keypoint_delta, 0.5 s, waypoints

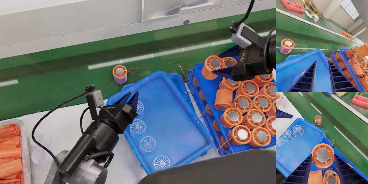R 228 597 329, -64 72 27, 41 3 91, 54. L -18 677 267, 42 30 86, 76 -63 -16, 30. Camera 885, 0 93 37, 100 0 0

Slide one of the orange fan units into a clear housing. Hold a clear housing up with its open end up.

R500500500517501538484499463 L509526456524561472426525508
